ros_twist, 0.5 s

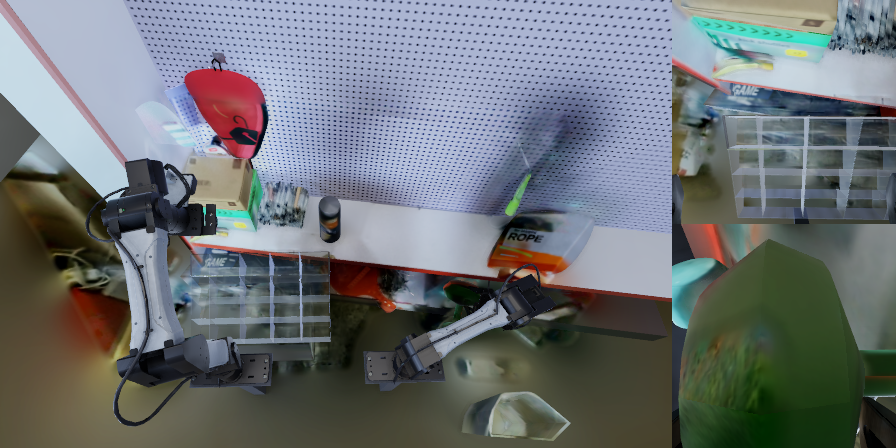R 274 -559 91, 68 26 -69, -73 17 -66, 76. L 272 280 651, 49 2 -87, 2 -100 -1, 98. Camera -155 -42 1314, 53 -1 -85, -2 -100 0

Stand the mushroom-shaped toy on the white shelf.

right_twist: {linear: {x: -0.031, y: 0.011, z: 0.030}, angular: {x: 0.01, y: 0.00, z: 0.00}}
right_gripper: {position: 0.036}
left_twist: {linear: {x: 0.000, y: 0.000, z: 0.000}, angular: {x: 0.00, y: 0.00, z: 0.00}}
left_gripper: {position: 0.098}
